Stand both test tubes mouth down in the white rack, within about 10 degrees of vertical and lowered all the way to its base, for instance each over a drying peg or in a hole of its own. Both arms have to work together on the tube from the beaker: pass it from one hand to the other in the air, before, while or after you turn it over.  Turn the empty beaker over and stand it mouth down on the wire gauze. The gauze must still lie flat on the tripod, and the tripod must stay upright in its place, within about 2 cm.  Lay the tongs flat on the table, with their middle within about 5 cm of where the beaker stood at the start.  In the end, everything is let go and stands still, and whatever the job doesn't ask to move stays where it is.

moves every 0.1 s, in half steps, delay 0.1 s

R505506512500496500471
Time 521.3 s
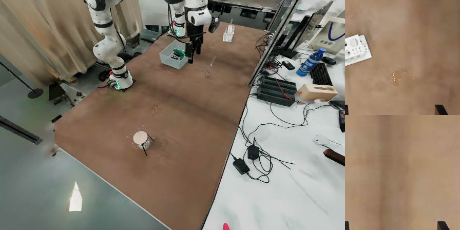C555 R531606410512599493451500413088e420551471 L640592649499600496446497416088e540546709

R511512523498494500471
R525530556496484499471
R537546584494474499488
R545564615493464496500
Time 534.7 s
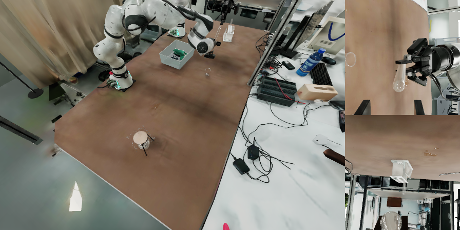C555 R587644536542536583410507543018e452573469 L603623574464542417475410465049e543548701

hold
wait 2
L498502493
R500500500500500500490 L496504484500502500500
L489514462501504502500
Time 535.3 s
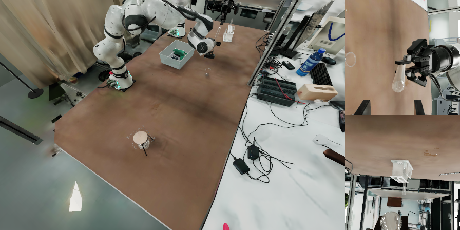C555 R587645536542536583410507543018e452573469 L603623574464542417475410465049e543548700

L487522445501506504500
L488528435501506504500
L493530430
L496528433
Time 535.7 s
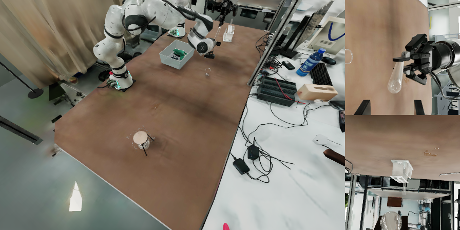C555 R587645536542536583410507543018e452573469 L599625569462542418475410465049e544549698

L499524440
L501518449
L503514455
L507508465
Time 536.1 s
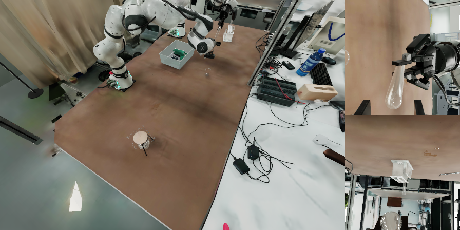C555 R587645536542536583410507543018e452573469 L596629562461543418476410465049e547551694

L509506471
L512504478
L513502483
L512502485
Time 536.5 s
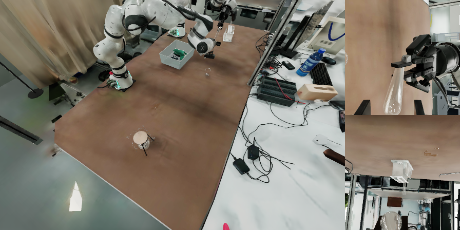C555 R587645536542536583410507543018e452573469 L596630560461543418476410465049e548552693

L512500485
L510502486
L507502489
L504502493
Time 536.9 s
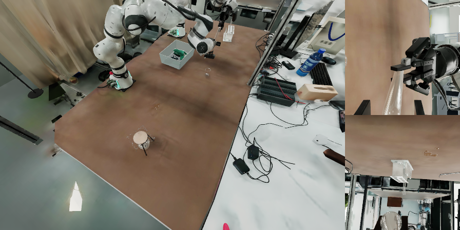C555 R587645536542536583410507543018e452573469 L597630558461542418476410465049e548552692

L501500494
L501498496
hold
hold
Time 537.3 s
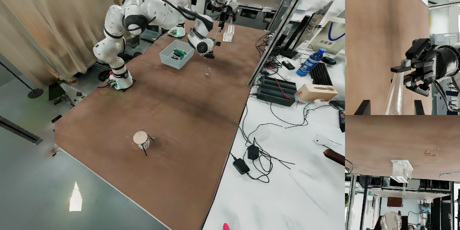C555 R587645536542536583410507543018e452573469 L597630558461542418476410465049e549552692

hold
hold
L500502500500500502460
L500500500500500500460
L500500500500500500460
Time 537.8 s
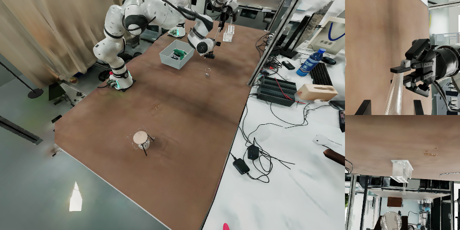C555 R587645536542536583410507543018e452573469 L597630558461542418476409465040e549553691

L500498500500500500467
L500500500500500500481
L500500500500500500481
L500500500500500500481
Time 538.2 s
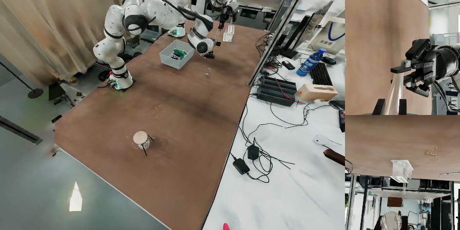C555 R587645536542536583410507543018e452573469 L597630558461542418476409465019e549553691

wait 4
R500500500500500500536
R500500500500500500536
R500500500500500500536
R500500500500500500527
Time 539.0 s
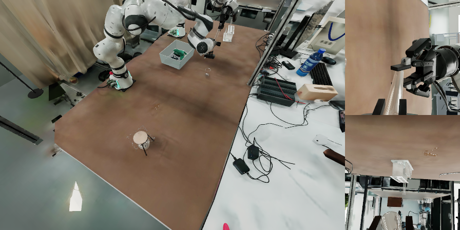C555 R587645536542536583410507543034e452573469 L597630558461542418476409465019e549553691

R500500500500500500514
hold
hold
hold
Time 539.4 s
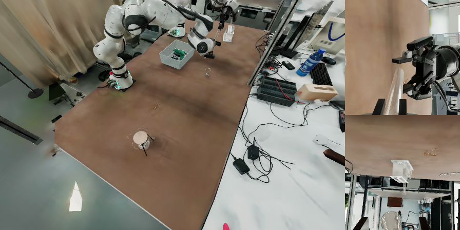C555 R587645536542536583410507543055e452573469 L597630558461542418476409465019e549553691

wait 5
R498498493 L503494511
R493494486 L509488521
R485486469 L524482551502500499490
R474480454 L537476584505500497490
R465474444 L550482628515502491490
R457470440 L555492665526502486490
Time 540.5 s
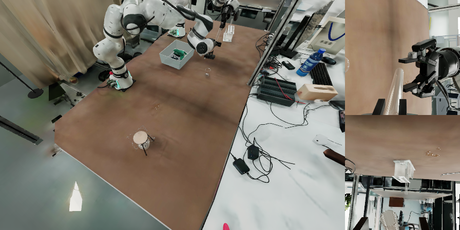C555 R587643532543536583410507544055e450572468 L602629561462543418475410465019e549552693

R463476451 L556500687535500484490
R467482467 L550504696539498483490
R477490486 L546508695541496484490
R486496499 L544510695543494484490
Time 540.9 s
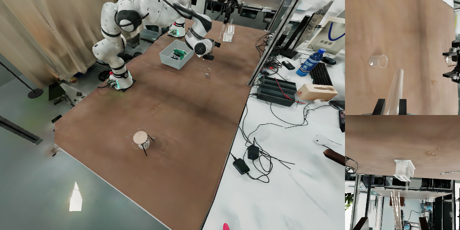C555 R583640523543536583411507544055e446568466 L615630585467558425466419452019e546549700

R491498504 L544514693543494486490
R495498505 L545514691545492487490
R495496503 L547516689544490488490
R497496503 L547516689544488488490
